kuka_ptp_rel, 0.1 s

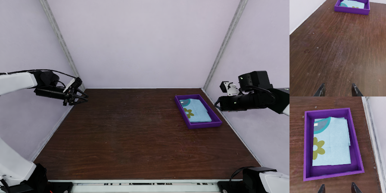R joints 4 62 54 -41 2 3, 307 -385 202, 66 2 -75, 2 -100 -1, 35. L joints 11 97 79 -60 60 76, 360 325 206, 27 -82 -50, -95 -31 1, 36. Camera -79 3 575, 78 0 -63, 0 -100 0

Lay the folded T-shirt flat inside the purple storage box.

R: PTP_REL {A1 0.02, A2 0.02, A3 0.06, A4 -0.06, A5 0.00, A6 -0.01}
R: GRIP(36.0)
L: GRIP(35.6)
